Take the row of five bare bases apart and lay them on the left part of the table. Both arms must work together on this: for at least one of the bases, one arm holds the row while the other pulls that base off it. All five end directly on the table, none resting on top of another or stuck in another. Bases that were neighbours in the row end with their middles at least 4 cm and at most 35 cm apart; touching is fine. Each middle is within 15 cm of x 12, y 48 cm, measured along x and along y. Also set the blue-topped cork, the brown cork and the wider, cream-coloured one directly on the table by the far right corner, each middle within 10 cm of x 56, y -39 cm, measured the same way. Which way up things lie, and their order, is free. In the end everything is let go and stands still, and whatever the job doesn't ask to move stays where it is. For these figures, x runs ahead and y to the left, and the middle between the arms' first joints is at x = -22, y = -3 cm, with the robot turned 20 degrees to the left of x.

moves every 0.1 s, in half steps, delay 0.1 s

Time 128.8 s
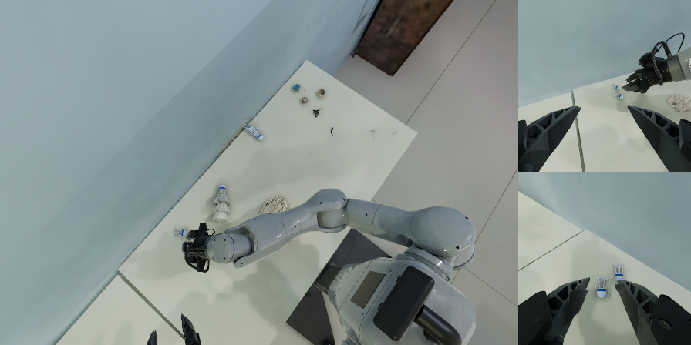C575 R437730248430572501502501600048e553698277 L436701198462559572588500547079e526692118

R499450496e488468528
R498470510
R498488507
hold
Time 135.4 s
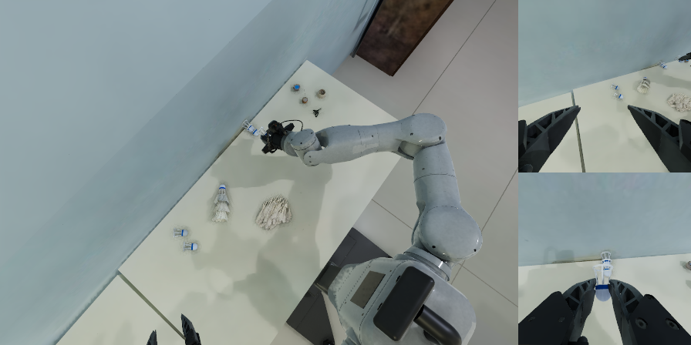C575 R500735349448571547569502573022e608671324 L436701198462559572588500547079e526692118

R368520358493460504490e398510494
R356514328493454504490e383506486
R358510304497448503490e372500474
R366506283500444503490e367494463
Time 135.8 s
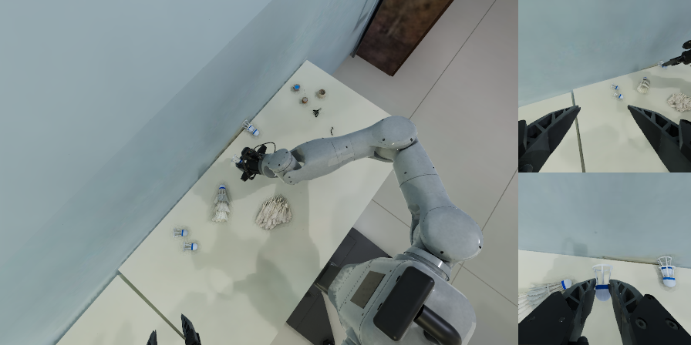C575 R469738311433571521538508592022e585672320 L436701198462559572588500547079e526692118

R385506274501442501490e369486450
R406504273504442502490e375480439
R428502282507446502490e386478431
R449502299510450502490e399476427
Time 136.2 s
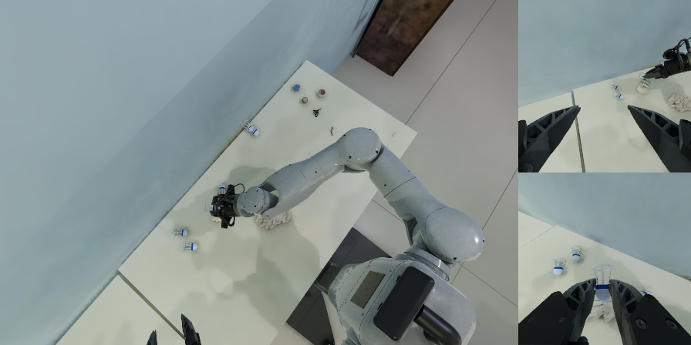C575 R453739271429570498505507600022e565669311 L436701198462559572588500547079e526692118

R467502323511454500490e418476429
R481504356511462500490e436478437
R490504395508474500490e454482450
R495504439506484500490e474488469
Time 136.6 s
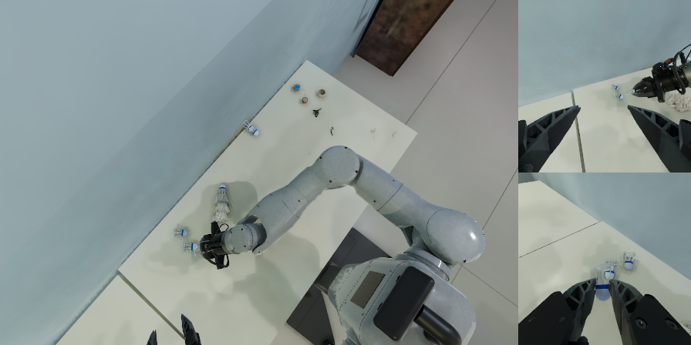C575 R448739240431571483477501597022e551666299 L436701198462559572588500547079e526692118

R498502477503494500490e489494488
hold
hold
hold
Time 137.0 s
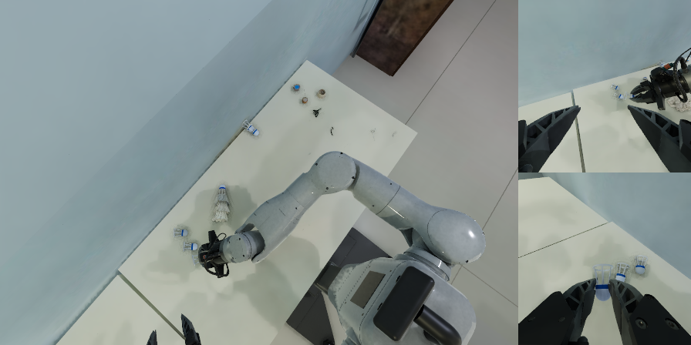C575 R448740239431571483476500597022e549666296 L436701198462559572588500547079e526692118

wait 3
R499518499
R500534500
R503558497
R503568497
R506566497
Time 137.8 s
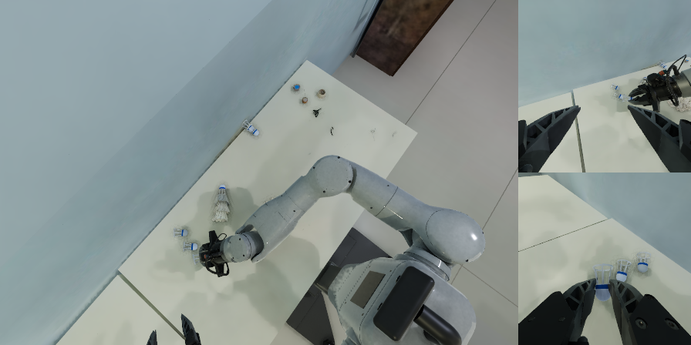C575 R447748239431571483476500597022e548669294 L436701198462559572588500547079e526692118

R504558499
R503546497
R503536497
R503518497500498500521
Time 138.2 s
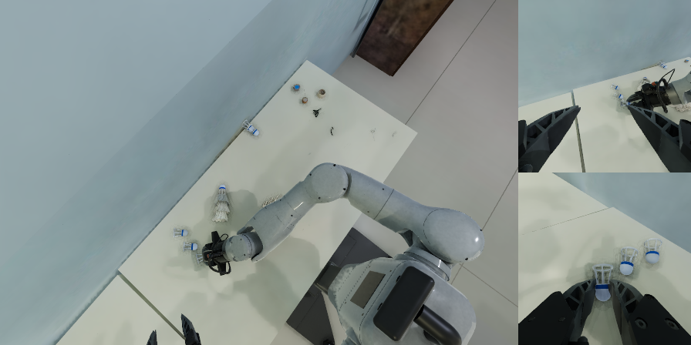C575 R448757239431571483476500597022e548674292 L436701198462559572588500547079e526692118

R501508499500498500521
R501504499500500500516
hold
R503502497
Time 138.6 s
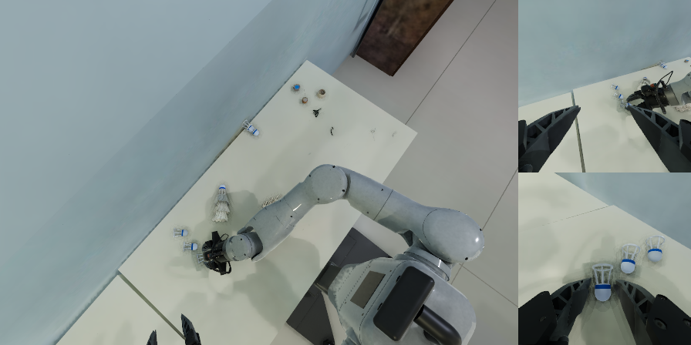C575 R448758239431571483476499597042e548674292 L436701198462559572588500547079e526692118

hold
hold
R504484499
R507468499
R507444502
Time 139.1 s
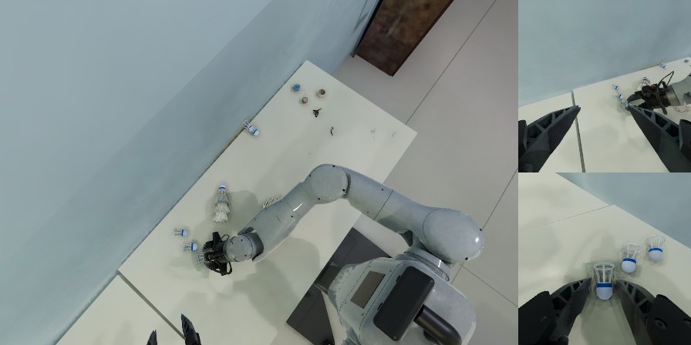C575 R449754238432571483476499597042e548672294 L436701198462559572588500547079e526692118

R507432504
R506426503499500501506
R503428503499500501506
R503438503499498501506
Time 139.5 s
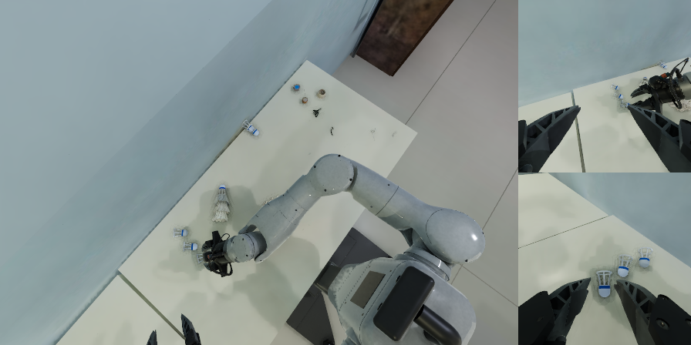C575 R450743239432571483476500597047e549667297 L436701198462559572588500547079e526692118

R503446503
R501470504
R499488501
hold
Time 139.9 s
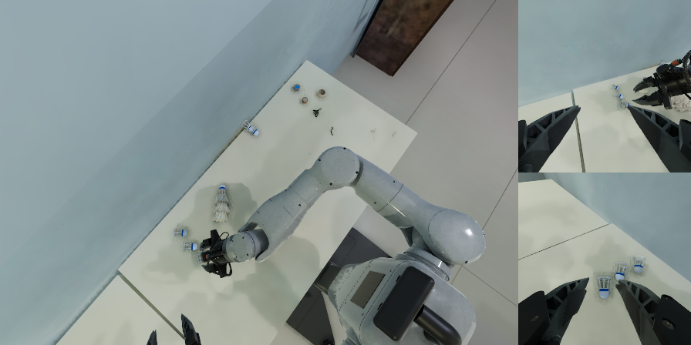C575 R450736239431570482475500597050e551663300 L436701198462559572588500547079e526692118

hold
R498498515499506499500e505504506
R492492556494518500500e522520523
R490490619487532498500e548540546
R499498687485548495500e576556561
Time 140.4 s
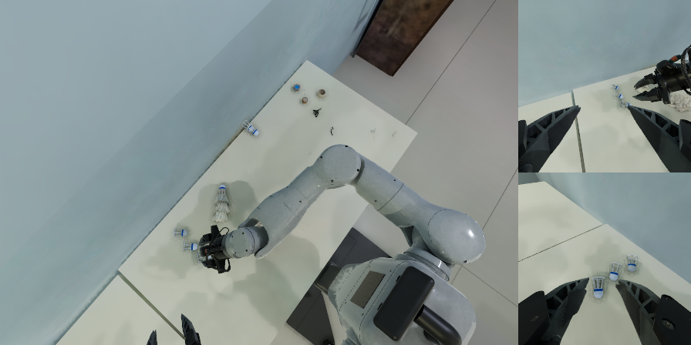C575 R449735250430570487485504599050e556667304 L436701198462559572588500547079e526692118

R521510748485562492500e600566566
R557528796488570490500e622568564
R606544822492572488500e638562557
R579532700496544493500e589536531
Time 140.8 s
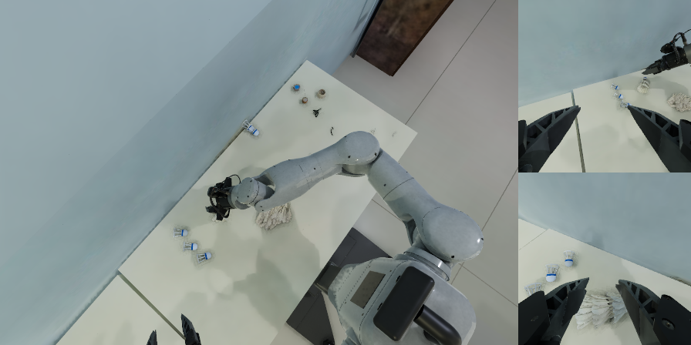C575 R459738305435574513531511595050e575677315 L436701198462559572588500547079e526692118

R608534692499544490500e588528522
R649532719502550485500e605526519
R622528681505540487500e583514516
R615520639503532489500e568508508
